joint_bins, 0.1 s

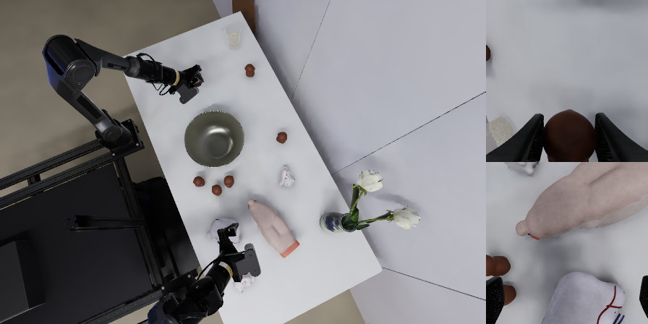R joints 13 64 -26 23 22 6, 248 -209 145, 50 30 -81, -11 -91 -41, 99. L joints 18 97 -33 50 -8 57, 336 389 69, 60 10 -80, -80 7 -59, 35. Camera 279 -163 953, 10 21 -97, 91 -41 0

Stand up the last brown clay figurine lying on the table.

116 128 125 128 139 132 255 132 128 130 131 119 117 0
